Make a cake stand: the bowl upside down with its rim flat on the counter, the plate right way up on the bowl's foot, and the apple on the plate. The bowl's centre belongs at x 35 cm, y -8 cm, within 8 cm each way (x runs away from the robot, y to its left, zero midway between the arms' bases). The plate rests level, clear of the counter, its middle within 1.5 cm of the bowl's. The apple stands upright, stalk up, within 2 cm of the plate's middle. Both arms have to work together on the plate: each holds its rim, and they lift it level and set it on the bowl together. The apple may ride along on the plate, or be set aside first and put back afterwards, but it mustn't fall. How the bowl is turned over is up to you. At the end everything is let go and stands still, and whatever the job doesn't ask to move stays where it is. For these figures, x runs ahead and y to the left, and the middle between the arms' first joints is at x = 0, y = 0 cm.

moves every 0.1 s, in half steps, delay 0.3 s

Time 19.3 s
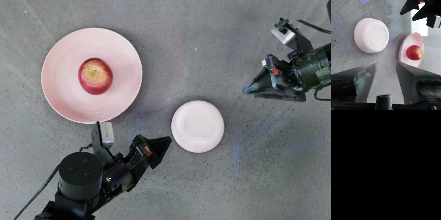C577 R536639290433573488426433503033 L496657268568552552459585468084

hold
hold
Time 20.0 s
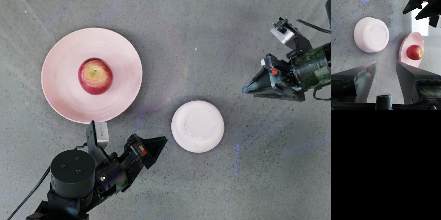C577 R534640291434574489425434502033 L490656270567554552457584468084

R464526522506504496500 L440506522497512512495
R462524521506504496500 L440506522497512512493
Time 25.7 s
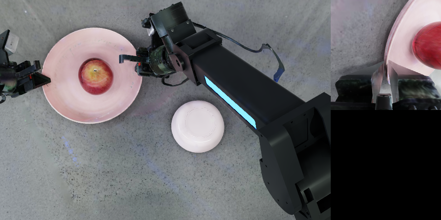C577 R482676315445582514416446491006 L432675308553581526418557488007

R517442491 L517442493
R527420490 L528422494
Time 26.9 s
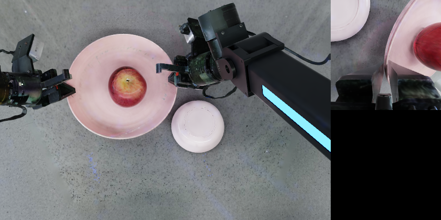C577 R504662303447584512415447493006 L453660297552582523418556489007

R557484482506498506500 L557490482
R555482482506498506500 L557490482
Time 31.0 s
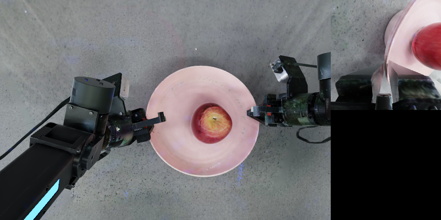C577 R542663287445582514417445491006 L491662280552581526418556489007

R506510496498500496511 L504504494500504498511
R512514497499500490500 L504504494
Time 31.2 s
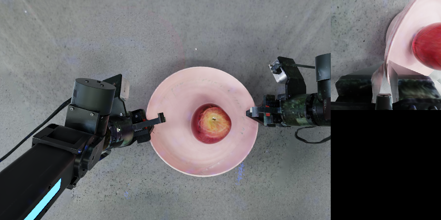C577 R541663287443581514418444490012 L491663281551582527418555487012

R512516497497502490500 L505504492
R512516497497502490500 L505506492
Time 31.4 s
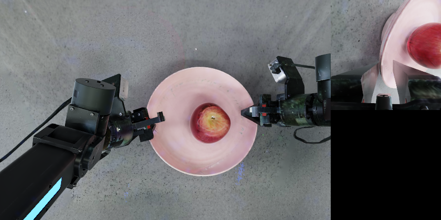C577 R540663287441579514419442490023 L491663281551582527418556488023

R512514497499502490500 L505504492
R525484492498500494510 L487478487500502500511
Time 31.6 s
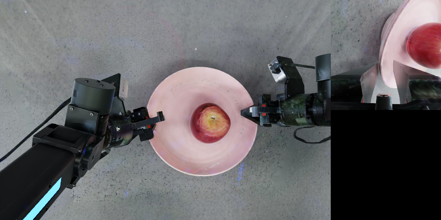C577 R540663287441579514419442490023 L491663281552581527418556488023

R539458489498500496510 L471452482500502500511
R549426489500500498505 L459424479500500500506
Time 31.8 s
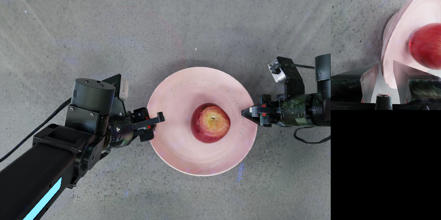C577 R541664287443581514418444490023 L491664281552581526418556488023

R547410485 L456412475
R527442486 L473446478
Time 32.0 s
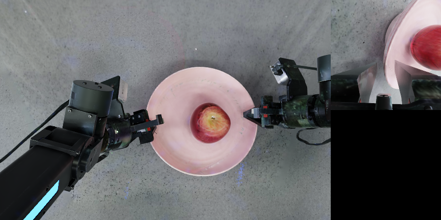C577 R544660286444582514417445491032 L489659279552581527418556488033

R509480489 L491482487
R499502492 L500502494
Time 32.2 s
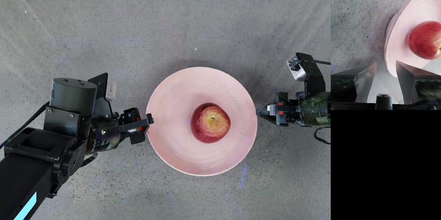C577 R549652286445582515417446491032 L484651278552581527418557488033

hold
hold
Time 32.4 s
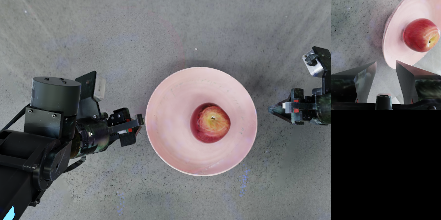C577 R550649285445582514417445491032 L483648277552581527418556488033

hold
hold
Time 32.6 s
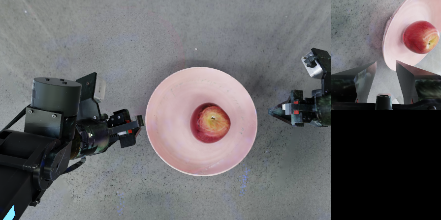C577 R550649284445582514417445491032 L483648276552581526418556488033

hold
hold
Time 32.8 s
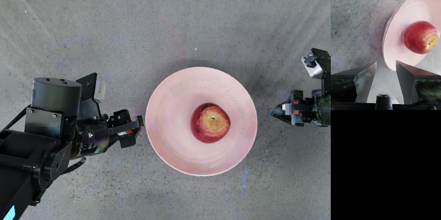C577 R550649284445582514417445491032 L483649276552581526418556488033

hold
hold
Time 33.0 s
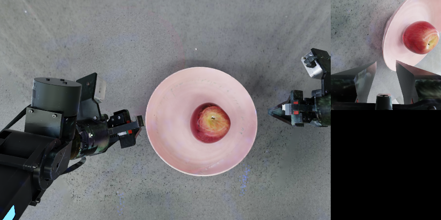C577 R550649284444582514417445491032 L483648276552581526418556488033

hold
hold
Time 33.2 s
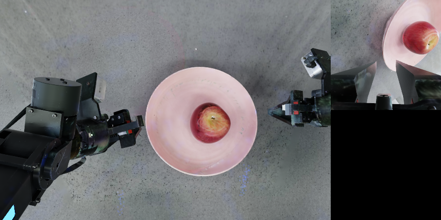C577 R550649284444582514417445491032 L483648276552581526418556488033

hold
hold
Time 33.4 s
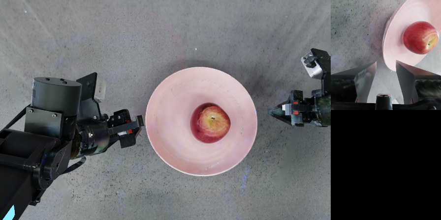C577 R550649284444582514417445491032 L483648276552581526418556488033

hold
hold
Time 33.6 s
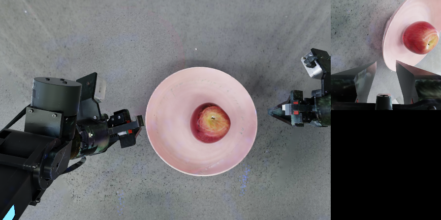C577 R550649284444582514417445491032 L483648276552581526418556488033

hold
hold
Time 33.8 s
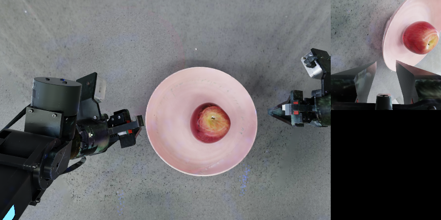C577 R550649284444582514417445491032 L483648276552581526418556488033

done
